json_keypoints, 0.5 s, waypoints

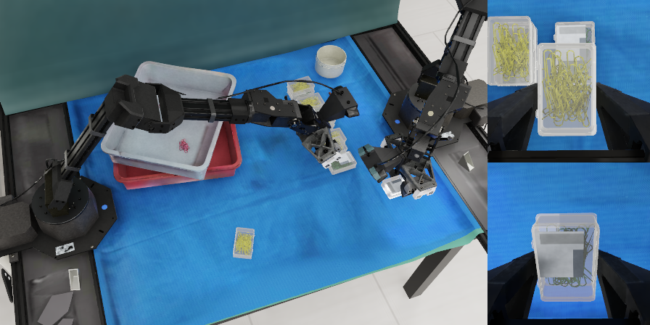R -197 -270 85, 0 1 -100, 100 1 0, 41. L -47 -161 87, 2 -57 -82, -100 -2 -1, 41. Camera -646 269 1039, 54 -19 -82, -32 -95 1
{"right": {"points": [-196.0, -270.5, 204.6, -227.1, -270.1, 84.8, -166.0, -269.3, 84.5]}, "left": {"points": [-48.5, -93.2, 185.7, -77.2, -161.9, 86.7, -16.0, -160.6, 87.0]}}

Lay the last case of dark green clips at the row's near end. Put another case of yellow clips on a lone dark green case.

{"right": {"points": [-196.1, -270.7, 204.8, -221.7, -270.0, 84.8, -171.2, -269.5, 84.7]}, "left": {"points": [-53.1, -128.9, 129.4, -78.3, -194.3, 28.7, -27.3, -191.7, 27.2]}}
